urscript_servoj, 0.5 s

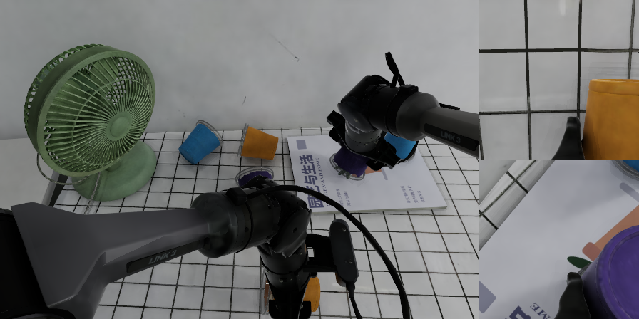R joints 21 125 -95 -29 51 87, 490 -184 75, 40 -24 -88, -72 -68 -15, 59. L joints -54 111 -74 -9 48 45, 219 -30 51, 0 -19 -98, -100 5 -1, 59. Camera 13 37 584, 67 2 -74, 0 -100 -3
servoj([0.3619, 2.1749, -1.6657, -0.5080, 0.8892, 1.5238]) # right
rq_move(101) # right
servoj([-0.9509, 1.9426, -1.2903, -0.1542, 0.8368, 0.7937]) # left
rq_move(100) # left

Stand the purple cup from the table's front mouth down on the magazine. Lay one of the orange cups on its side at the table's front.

servoj([0.4217, 2.3057, -1.7774, -0.9345, 0.9362, 1.6748]) # right
rq_move(146) # right
servoj([-1.0398, 2.0120, -1.3954, -0.1182, 0.8621, 0.6236]) # left
rq_move(147) # left
